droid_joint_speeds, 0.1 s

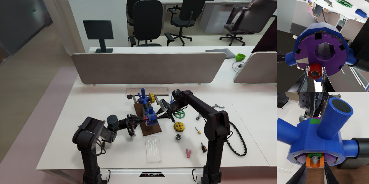R joints 17 115 95 -66 -58 -89, 345 -56 150, -21 83 -51, 97 26 2, 25. L joints -18 105 31 77 56 157, 319 38 157, 27 -96 1, 89 24 -39, 20. Camera -120 72 890, 67 0 -74, -1 -100 0

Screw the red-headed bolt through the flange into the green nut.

[0.00, 0.00, 0.01, -0.01, 0.01, 0.01, 0.56, 0.00, 0.00, 0.00, 0.00, 0.00, 0.00, 1.00]
